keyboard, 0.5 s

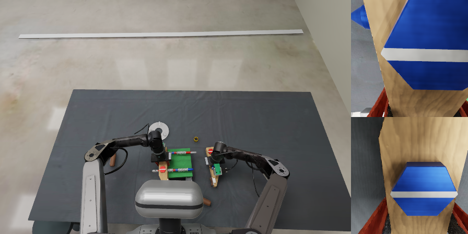R 206 1189 358, 0 100 -1, -99 0 -12, 46. L -84 1099 320, 13 96 -25, 99 -12 5, 46. Camera 1212, -1 87 50, 100 2 0

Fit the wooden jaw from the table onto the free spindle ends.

R> a2 r20 s3 x46 L> x44
